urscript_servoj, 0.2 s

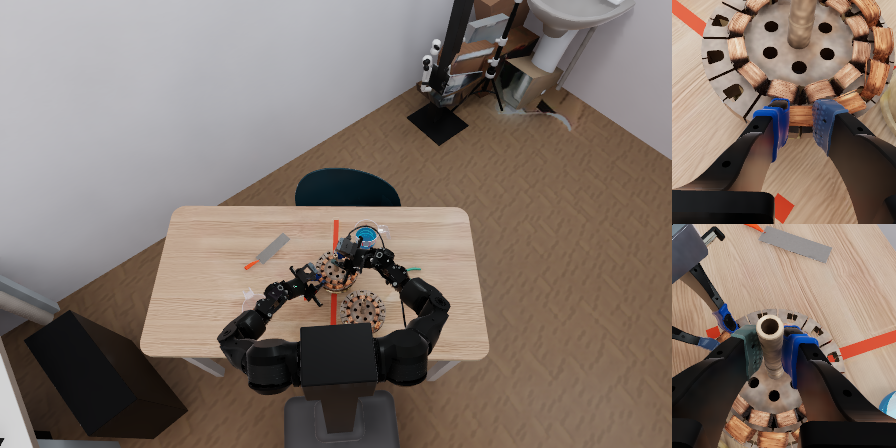R joints 51 33 -65 66 43 32 -8, 369 -9 175, 34 74 -58, 91 -41 1, 14. L joints -34 -32 61 64 -35 -23 1, 331 46 97, 46 -68 -58, -82 -57 1, 17. Camera -161 -8 1370, 48 -1 -88, -6 -100 -2
servoj([0.8952, 0.5789, -1.1406, 1.1549, 0.7452, 0.5633, -0.1371]) # right
rq_move(218) # right
servoj([-0.5924, -0.5655, 1.0717, 1.1164, -0.6184, -0.4082, 0.0140]) # left
rq_move(209) # left

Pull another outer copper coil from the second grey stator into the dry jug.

servoj([0.8890, 0.5844, -1.1615, 1.1409, 0.7336, 0.5699, -0.1558]) # right
rq_move(255) # right
servoj([-0.5946, -0.5675, 1.0442, 1.1440, -0.6369, -0.4113, -0.0181]) # left
rq_move(255) # left
